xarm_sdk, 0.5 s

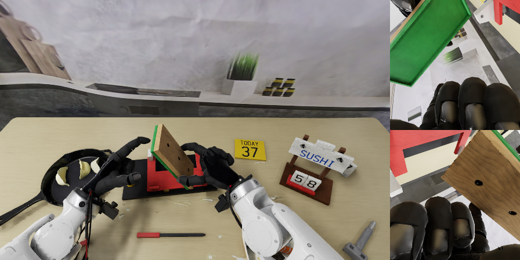R 476 15 149, 3 93 -36, -100 1 -5, 69, tips -68 -118 189, -52 -211 191, -26 -129 97, -21 -133 86, 2 -125 79. L 463 109 180, 0 -99 17, 100 0 0, 83, tips -73 96 197, -49 201 201, -20 121 110, -9 124 99, -1 121 84. Camera 163 -12 615, 70 1 -72, 0 -100 -1
right.set_servo_cartesian([475.5, 15.3, 148.5, -172.4, 68.7, -83.4])
right.set_gripper_position(622)
right.move_thumb(-67.8, -117.7, 188.6)
right.move_index(-51.7, -210.7, 191.5)
right.move_middle(-25.6, -129.2, 97.4)
right.move_ring(-20.9, -133.4, 86.3)
right.move_little(2.0, -124.8, 79.2)
left.set_servo_cartesian([462.7, 109.1, 180.0, 0.0, 80.4, -89.8])
left.set_gripper_position(728)
left.move_thumb(-73.3, 96.3, 196.8)
left.move_index(-49.0, 201.3, 201.5)
left.move_middle(-20.3, 121.2, 109.5)
left.move_ring(-8.7, 123.6, 98.9)
left.move_little(-0.5, 121.5, 84.1)

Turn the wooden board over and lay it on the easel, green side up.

right.set_servo_cartesian([471.0, 15.9, 153.6, -174.0, 74.9, -84.8])
right.set_gripper_position(242)
right.move_thumb(-68.1, -117.6, 188.5)
right.move_index(-52.2, -211.2, 191.4)
left.set_servo_cartesian([461.5, 92.5, 182.9, -0.6, 80.3, -90.5])
left.set_gripper_position(751)
left.move_thumb(-73.0, 96.5, 196.9)
left.move_index(-48.7, 201.1, 201.5)
